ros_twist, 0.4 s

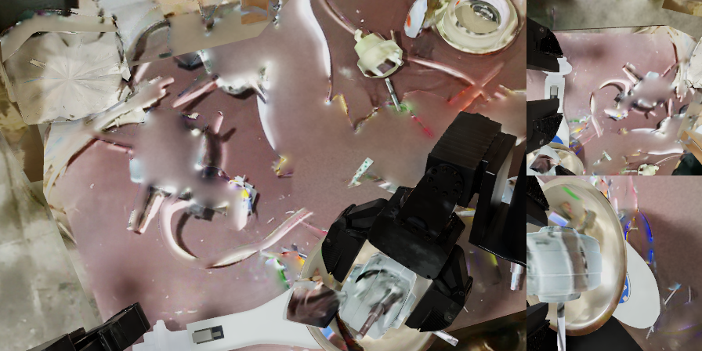R 265 -114 89, -31 34 -89, -78 -62 4, 82. L 309 159 187, 37 -40 -84, 2 -90 43, 31. Camera 162 46 941, 32 -10 -94, -30 -96 0

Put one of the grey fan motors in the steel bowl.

right_twist: {linear: {x: 0.044, y: -0.049, z: 0.125}, angular: {x: 0.00, y: 0.00, z: 0.00}}
right_gripper: {position: 0.082}
left_twist: {linear: {x: 0.000, y: 0.000, z: 0.000}, angular: {x: 0.00, y: 0.00, z: 0.00}}
left_gripper: {position: 0.032}
